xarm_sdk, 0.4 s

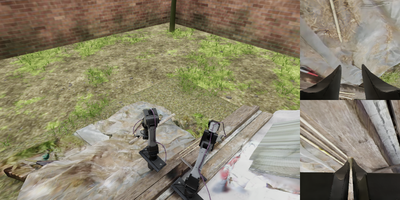R 412 -14 95, -14 -5 -99, -57 -82 12, 3. L 157 364 59, 11 7 -99, 60 79 12, 35. Camera -523 -376 1310, 52 59 -62, 75 -66 0
right.set_servo_cartesian([411.8, -14.1, 94.7, 173.0, 5.1, -35.3])
right.set_gripper_position(31)
left.set_servo_cartesian([156.8, 364.2, 59.4, 173.2, 2.5, 142.6])
left.set_gripper_position(339)

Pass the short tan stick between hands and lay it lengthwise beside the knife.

right.set_servo_cartesian([423.5, -143.3, 105.9, 168.0, 3.2, -10.3])
right.set_gripper_position(0)
left.set_servo_cartesian([107.0, 369.9, -8.7, 175.0, -0.2, 145.4])
left.set_gripper_position(353)
